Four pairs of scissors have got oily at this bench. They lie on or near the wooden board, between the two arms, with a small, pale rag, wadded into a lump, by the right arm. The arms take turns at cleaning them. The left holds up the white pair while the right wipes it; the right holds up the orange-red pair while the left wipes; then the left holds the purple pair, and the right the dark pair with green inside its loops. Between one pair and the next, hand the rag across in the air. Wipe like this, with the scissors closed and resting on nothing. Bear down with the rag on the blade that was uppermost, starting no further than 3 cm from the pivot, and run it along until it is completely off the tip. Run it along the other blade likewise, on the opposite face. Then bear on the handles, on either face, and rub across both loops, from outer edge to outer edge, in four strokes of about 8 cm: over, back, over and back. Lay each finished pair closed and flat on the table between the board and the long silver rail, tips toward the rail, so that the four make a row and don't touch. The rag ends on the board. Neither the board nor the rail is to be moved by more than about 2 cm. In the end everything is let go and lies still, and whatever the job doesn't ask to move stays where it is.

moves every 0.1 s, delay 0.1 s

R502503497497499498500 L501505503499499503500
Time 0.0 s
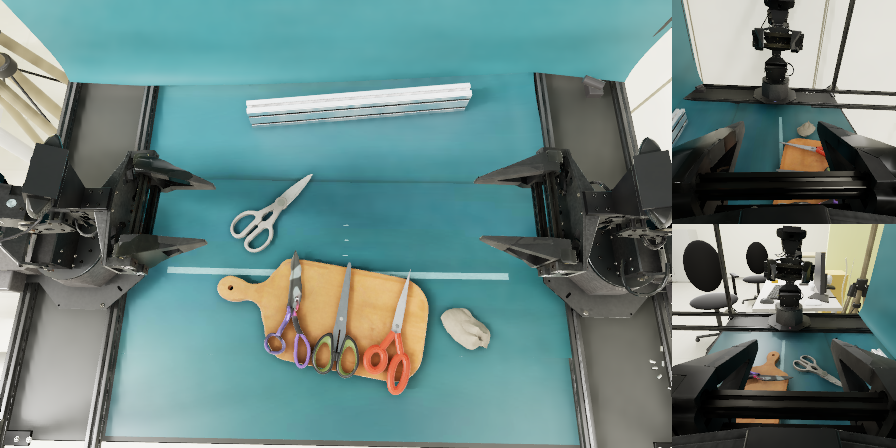C573 R541625293400496502502499600068 L458629293600498497497495400069

R503506494494497497500 L503511506498498507500
R507513488489495493500 L506520512496496513500
R509519482486493491500 L508525517494493517500
R511522478484492488500 L509526520493492519500
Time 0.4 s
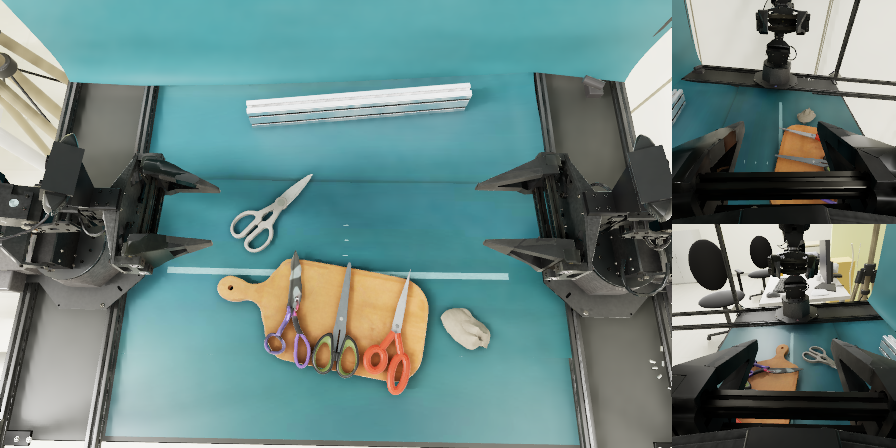C573 R543628291400502500500510600068 L459635294600510499500490401069

R511523477484492487500 L509524520493492519500
R511524478484493486500 L509524519492492520495
R511524479484494485500 L509523519492492519495
R512524479485495484500 L509523518492492519500
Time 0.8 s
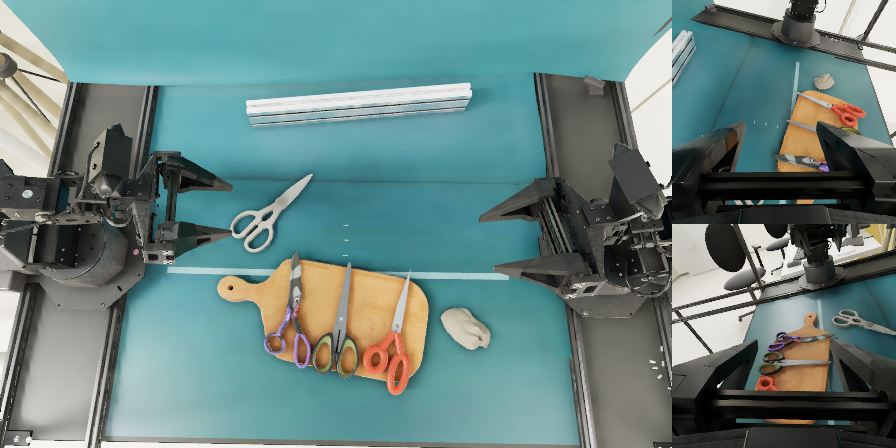C573 R547636284402516490496531595068 L462646300593535506513482402066

R512524479485495483500 L509522517492492519500
R512524479487496482500 L508522517492492519500
R511523479488497481500 L508521517492492519500
R510521479490498481500 L508520517492492519495
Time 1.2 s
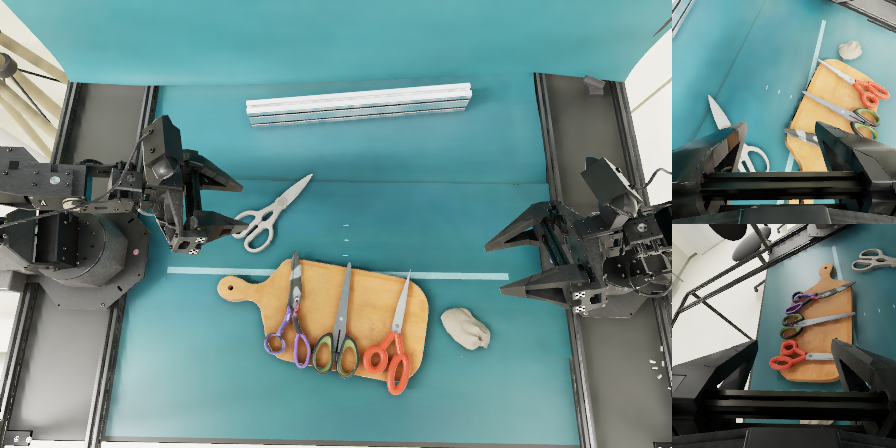C573 R551646278408535481501550586068 L464656305581559508526477406065

R509519479492498481500 L508520516492491519495
R509518480495499481500 L507520515493491519500
R509519481496501480500 L507520515493492519500
R509519481499502480500 L507520516494492518500
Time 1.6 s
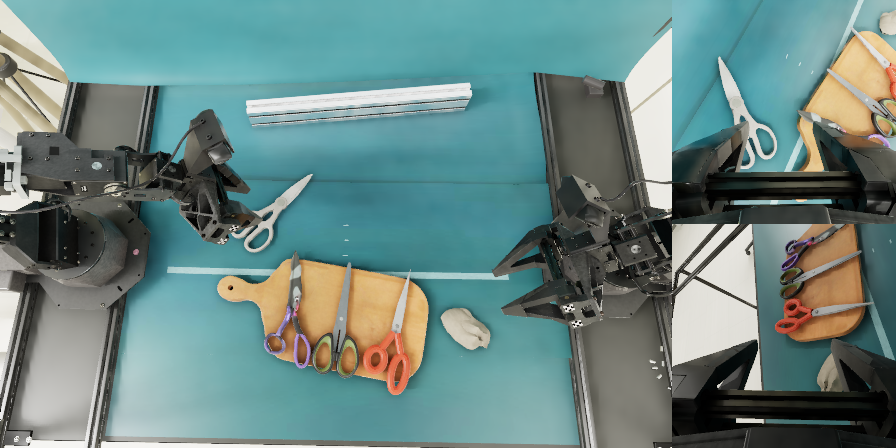C573 R555655271419554476517559579068 L465666309562578508542476412060

R509520481502502480500 L507520516494491518500
R509520481505504480500 L507520515494491519500
R509521481508505481500 L506521514494491519496
R508522482512506483500 L506521514495491519494
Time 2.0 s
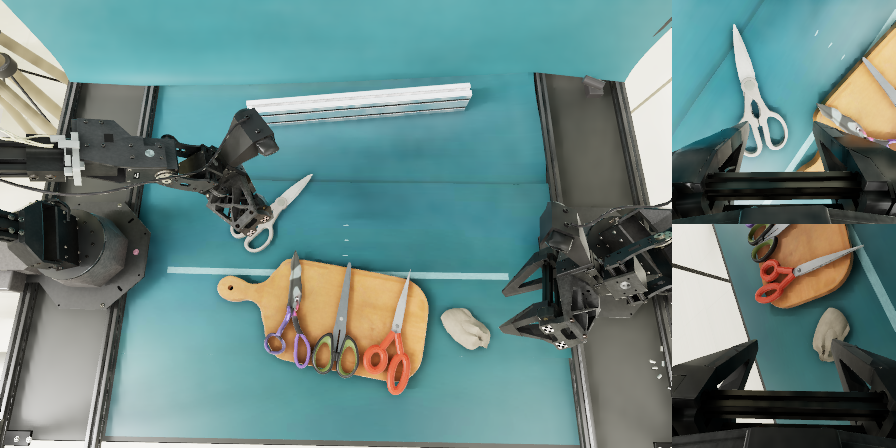C573 R559665266436574481538552576068 L467676312539592506556481419059

R507522482514506486500 L505521514495491519500
R506522484517507490500 L505521512496492519500
R505521485519507493500 L504522511496492519500
R504521486521507497500 L504516508497494515500
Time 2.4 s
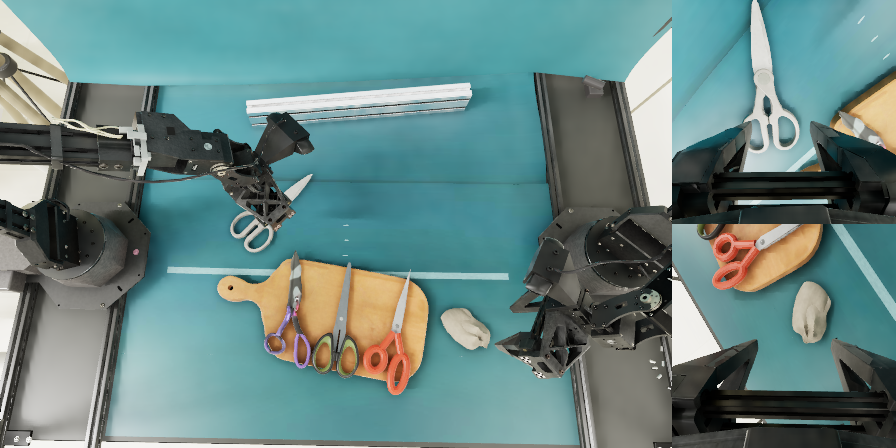C573 R563675260451587501556531577068 L467686315513599502568492427055

R503520487522507500500 L503510508499495511500
R501511491515503501500 L503502507500497505500
R499509493514502504500 L504496506
R497509494514503506500 L504493505
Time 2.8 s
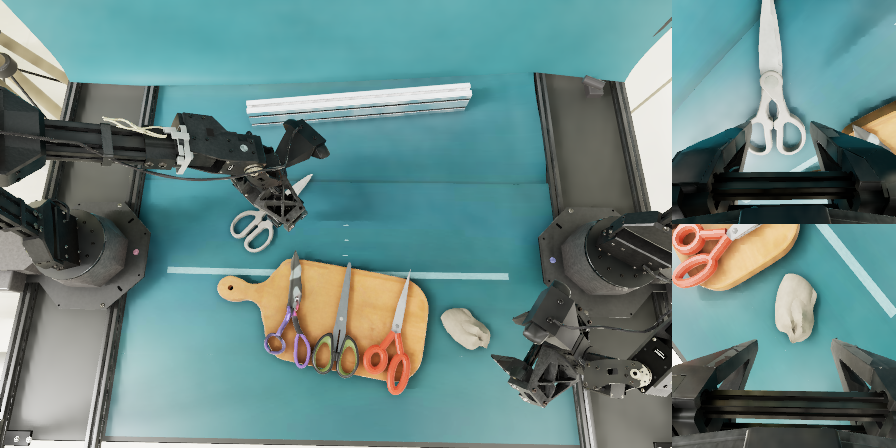C573 R564683257455586524563512576068 L467692316499600499571500430055

R499509493513502506500 L503493505
R498507494511501506500 L504492505
R497505496510502506500 L503493504
R496504497509501506500 L502494502
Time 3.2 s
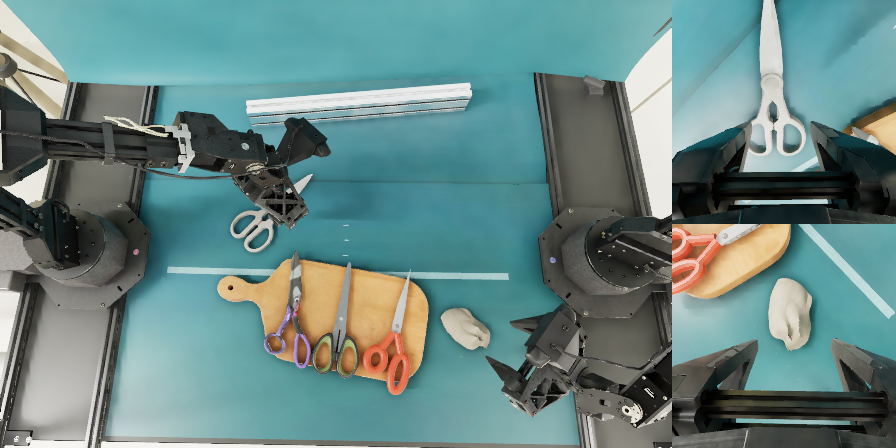C573 R564687256452579539567504574068 L468691317499600500572500430055

R497503497508501506500 L501495501
R498501497506500505500 L501496501
R497501497506500506500 L501498501
R496501497506501506500
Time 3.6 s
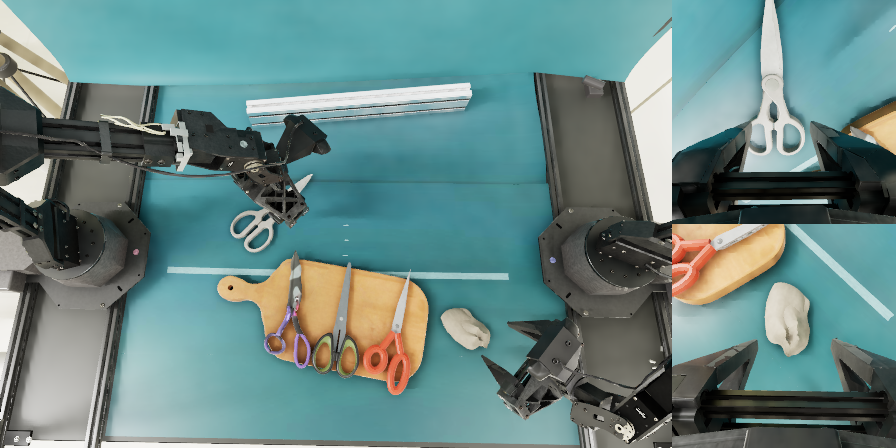C573 R564690256450573547569501572068 L468690317500600500572500430055

R497500497505500505500
R498497497503499503500
R498496497501499502500
R498495497
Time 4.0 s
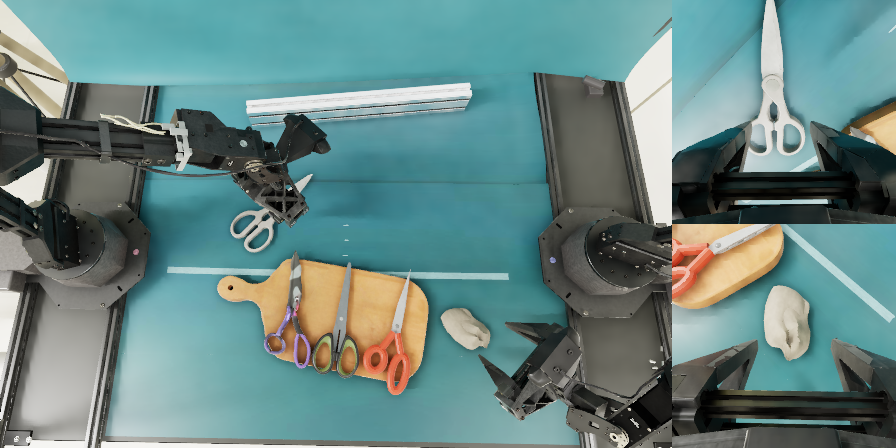C573 R564692256449568552571500571068 L468690317500600500572500430055

R498495497
R499495498
R499496498
R499496498
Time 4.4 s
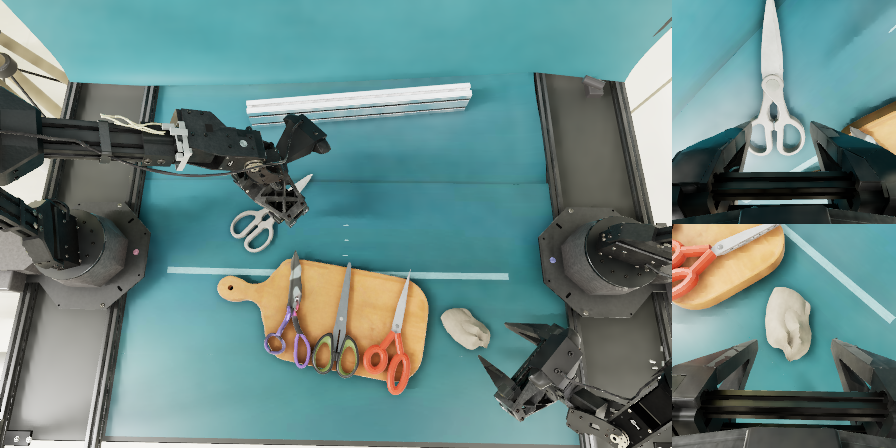C573 R563691256448568552570500571068 L468690317500600500572500430055

R499497498
R500498499
hold
hold
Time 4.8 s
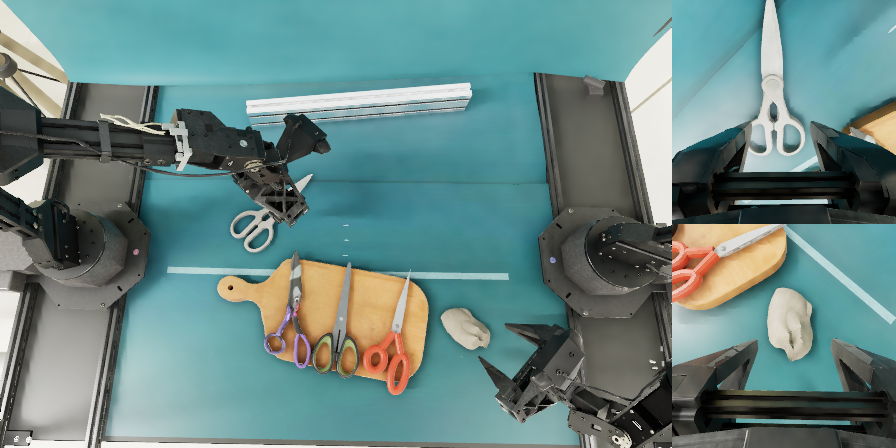C573 R563691256447568551570501571068 L468690317500600500572500430055

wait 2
R498502501 L499503500
R497505501 L498506500
R497507502 L497507501
R497509504 L495509500
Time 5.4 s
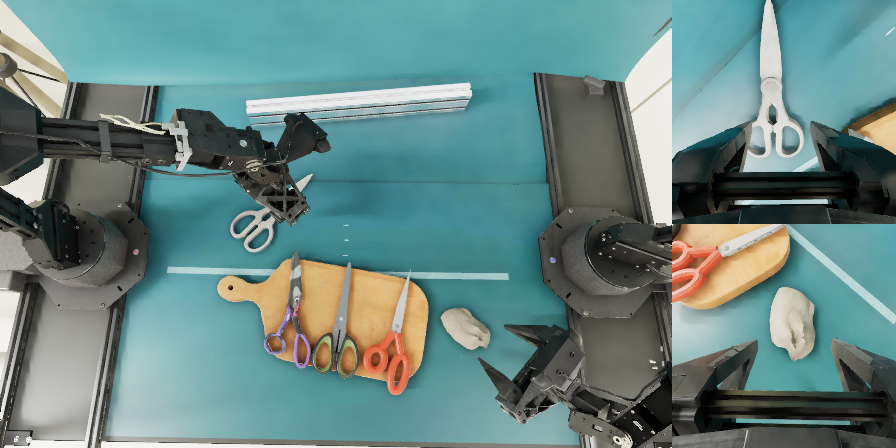C573 R563691255446568550569502572068 L469690318502600501572499431055

R497510506 L492512500
R497509506 L492513499
R498510507 L491514499499501503500
R497511508 L491515499499501503500
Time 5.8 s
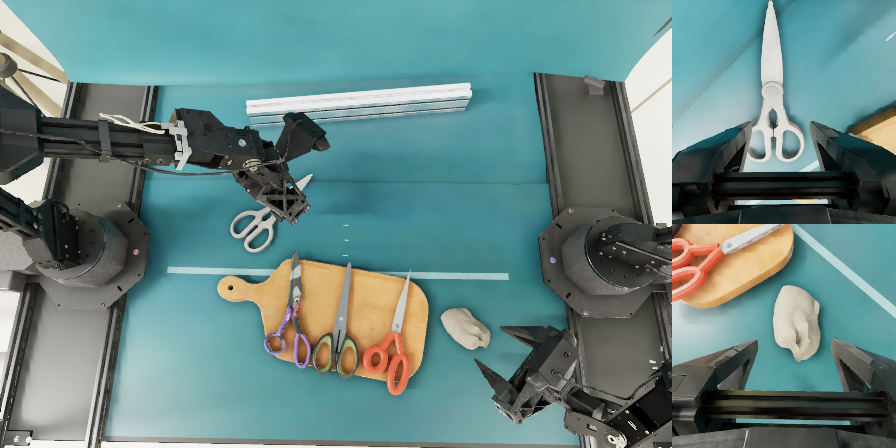C573 R562692255446568550569503572068 L469691318503600501573498431055

R498511508 L490516499499501503500
R498511508 L490516498499501503500
R498511509 L490517498499501504500
R498511509 L491516498499501504500
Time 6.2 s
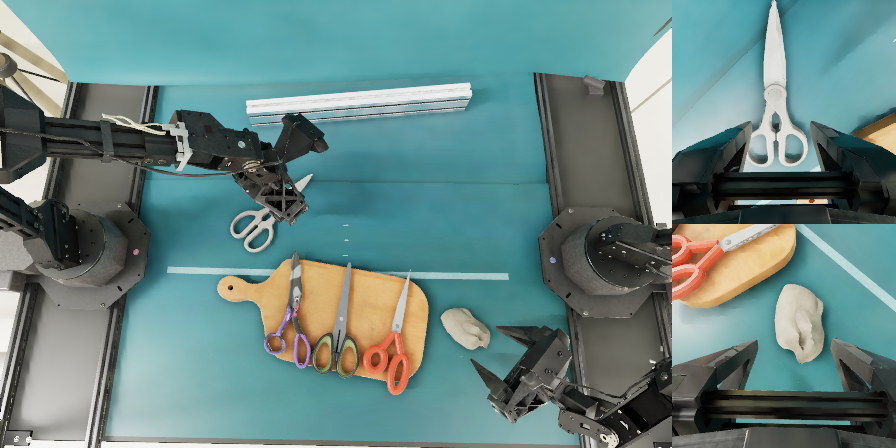C573 R561695255446568549569503572068 L469693319504600501572498431055

R498511510 L491516498499501503500
R498511509 L491515499499501503500
R499510509 L490515499499501503500
R499510510 L490516498499501504500
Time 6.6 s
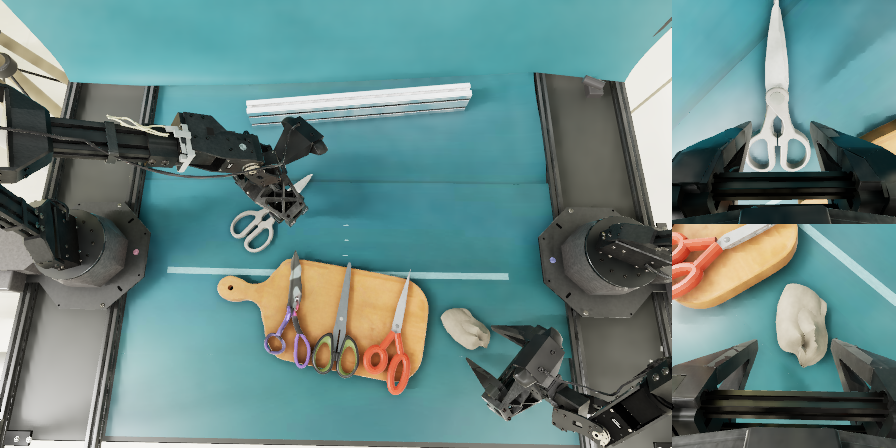C573 R559697255446568549569503572068 L468696319504600501572498431055

R498511511 L491517497499501504500
R498510510 L492516497499501503500
R498510510 L492516497499501503500
R499510511 L492516497499501503500
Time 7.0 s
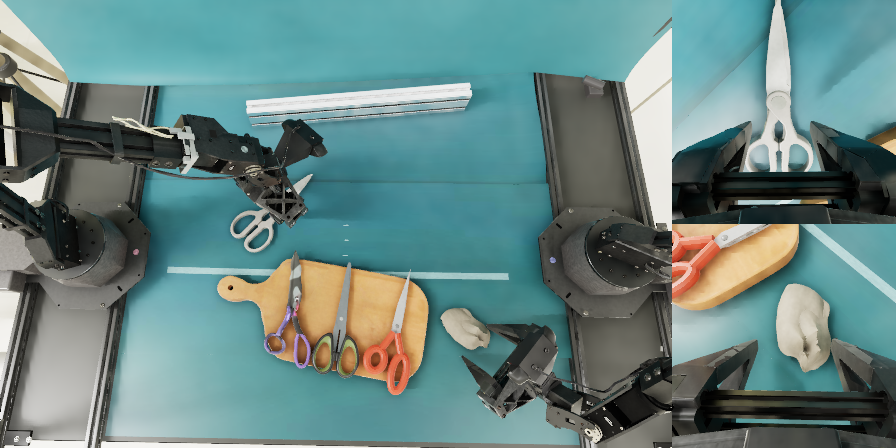C573 R558699256446568549569503572068 L468698319503600501572498431055

R499510511 L492515497499501504500
R500508510 L492516497499501503500
R500500500500500500500 L500500500500500500500
R500500500 L500500500
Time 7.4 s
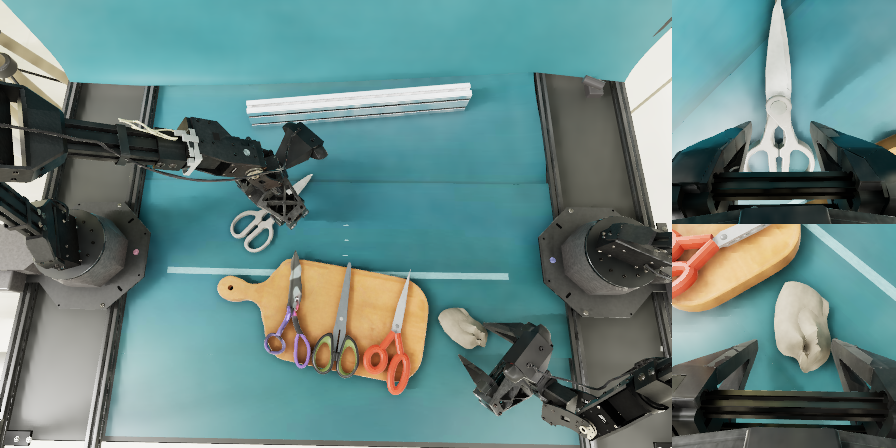C573 R557700257445568549569503572068 L468700319503600501572498431055

hold
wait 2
L498499499
L496497498499501502500
L495494498499501503500
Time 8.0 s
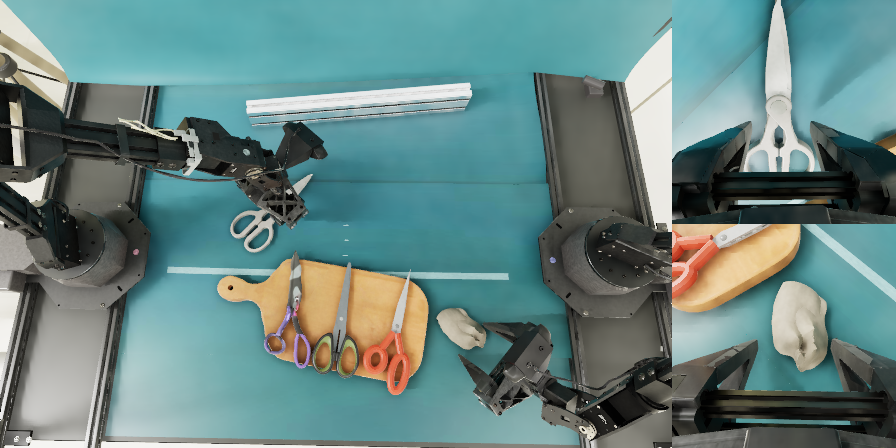C573 R557700257445568549569503572068 L468700319503600501572498431055

L494493497499501503500
L497495498
L499497499
hold
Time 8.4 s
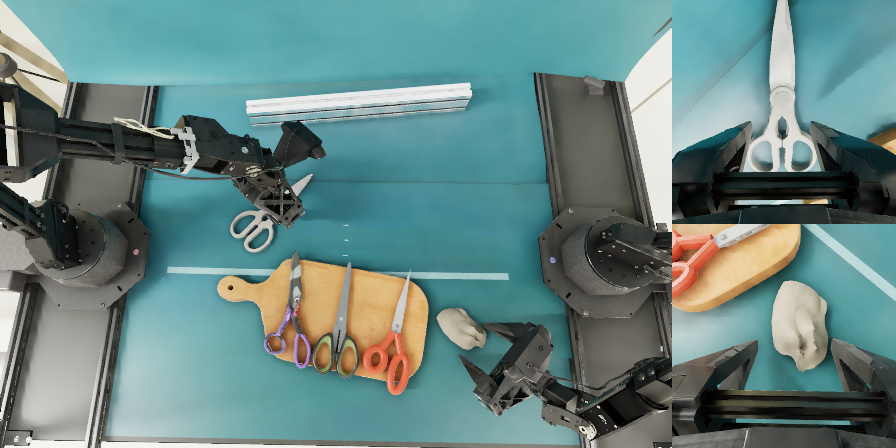C573 R557700257445568549569503572068 L466699319500600500572500431055

hold
R503499502 L499502499
R505498504502501499500 L498505498500502500500
R506498505 L497506498
R505500506 L496508498
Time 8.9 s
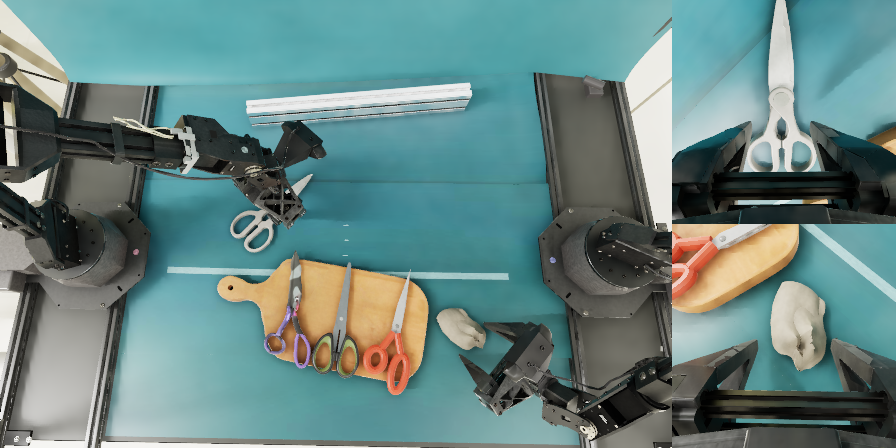C573 R558700257446568550570503572068 L467698319502600501572499430055

R503502504 L495511497
R502503505 L494513497
R501505505 L493515497499501503500
R499506505 L492516497499501503500
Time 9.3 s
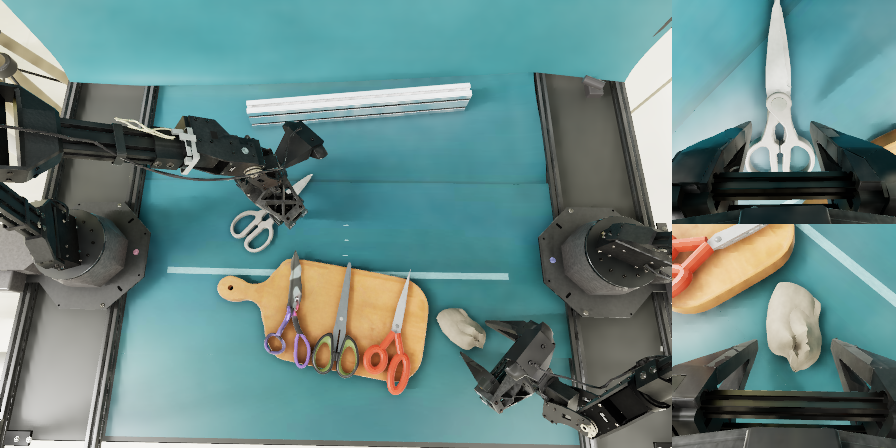C573 R558700258446568550570503572068 L468699319503600501571498430055

R499507506 L492515497499501503500
R500506506 L492515497499501503500
R501505506 L492515497499500504500
R501504505 L492515497499500503500
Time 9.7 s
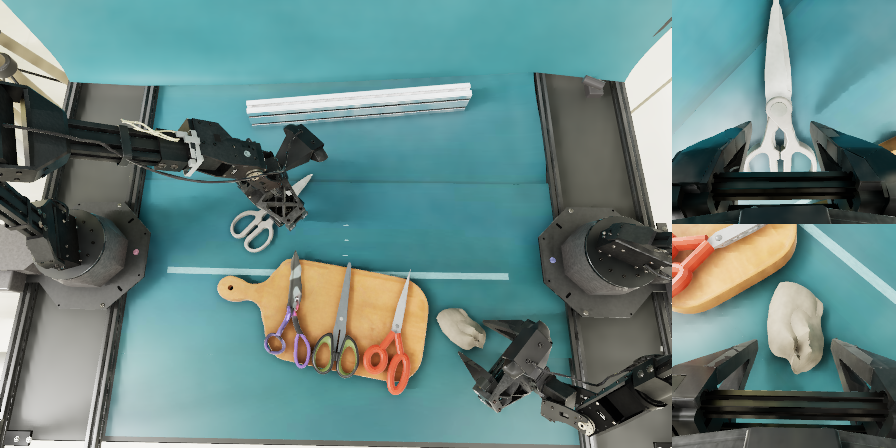C573 R557701258445568549569503572068 L468702319503600501571499430055

R501504505 L492515497499500503500
R502504505 L492516497499500503500
R502503505 L492516497499500503500
R500500500500500500500 L500500500500500500500
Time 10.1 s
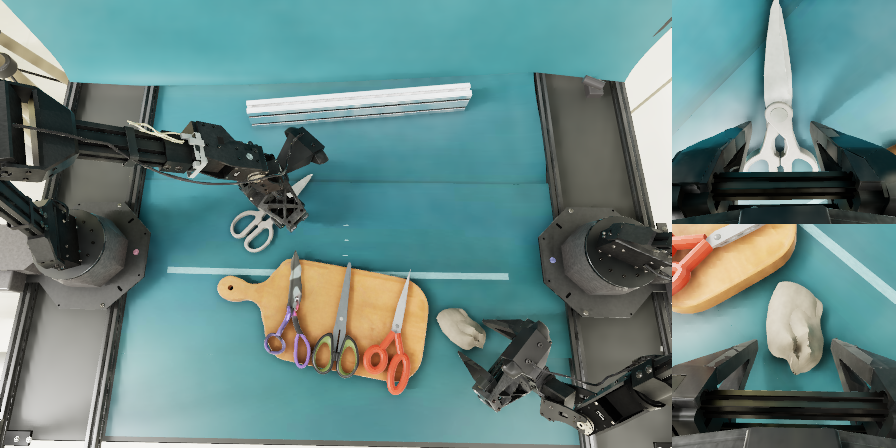C573 R557701258446568550569502572068 L468704319503600501571499430055

R500500500 L500500500
L498502499
L498502499
L497501498
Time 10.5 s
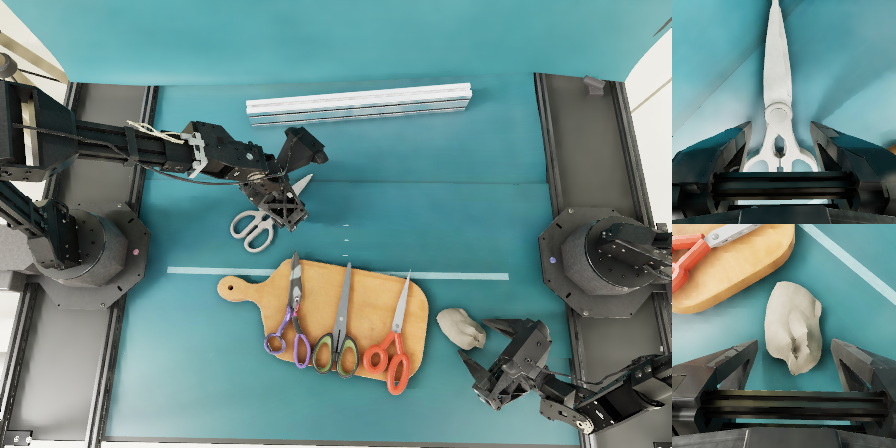C573 R558702258446568550569502572068 L468704319503600501571498430055

L495500497
L495501496
L494503496
L493504496
L494503496
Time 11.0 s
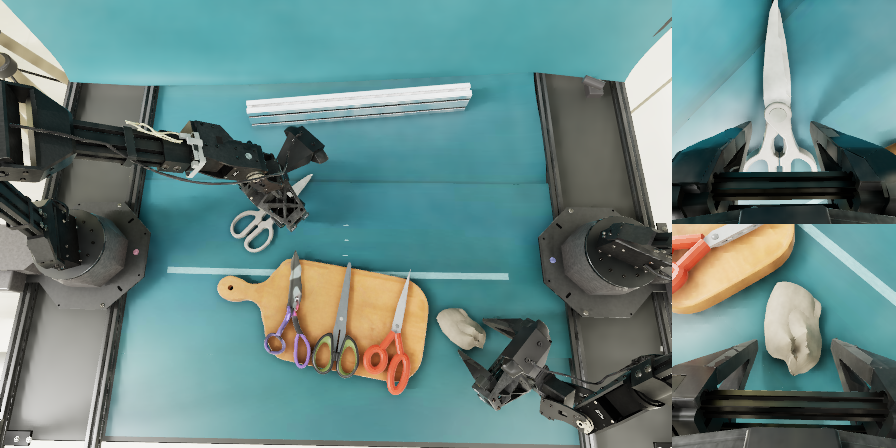C573 R558702258446568550569502572068 L468703319504600501571498430055

L495503496
L495503496
L496503497
L498502497
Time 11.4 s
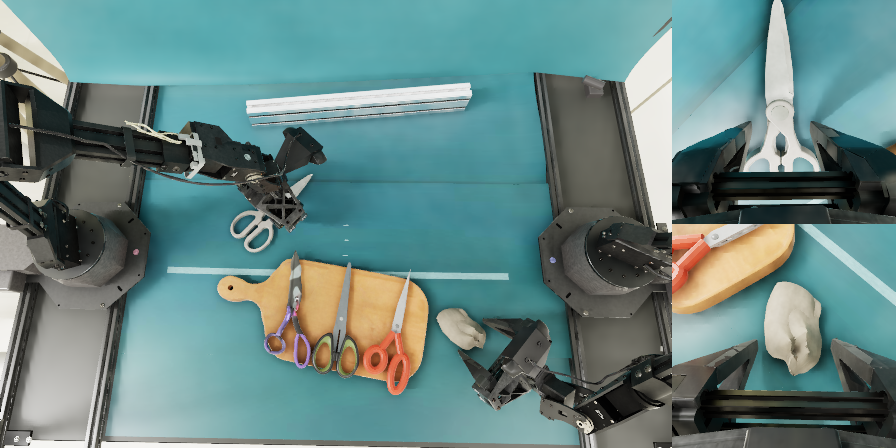C573 R558702258446568550569502572068 L467704319504600501571498430055

L498501498
L498501498
L499501499
L499501499
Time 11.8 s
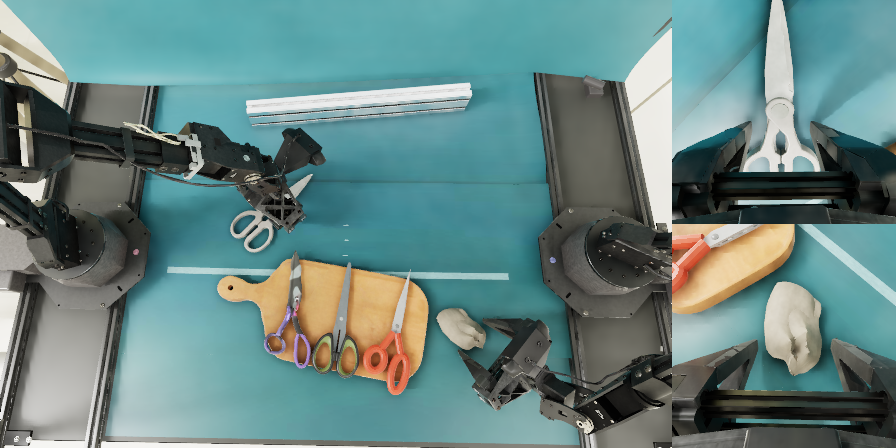C573 R558702258446568550569503572068 L467704319504600501571498429055

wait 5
R497505502501501499500 L499502500500500501481
R493510503502502499500 L499504500500500501481
R494510504502501499493 L499503500500500500490
R495506500501501500493 L500503500
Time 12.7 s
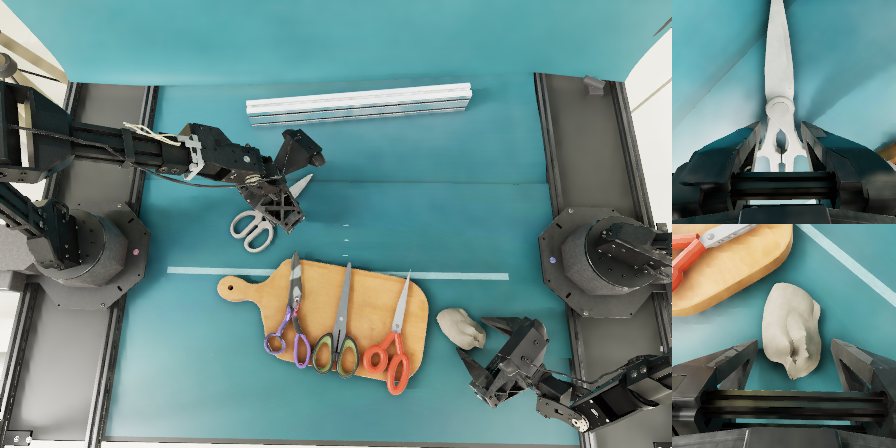C573 R557703260446567551570501572067 L467704319503600502571499429037

R498504499 L499503500
R498504498 L499503500
R499504498 L500503500
R499504498 L500503500
R498504497499500499460 L499503499499500501463
